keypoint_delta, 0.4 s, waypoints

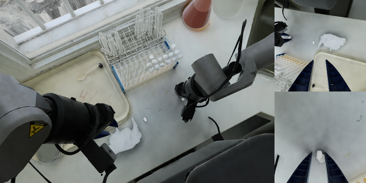R 208 736 116, -1 100 -5, -95 1 30, 30. L -78 496 -13, 37 92 -11, -72 21 -66, 28. Camera 751, 0 98 19, 100 0 0

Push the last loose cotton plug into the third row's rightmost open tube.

R512505539480488436472487441 L500500500497501497503499503
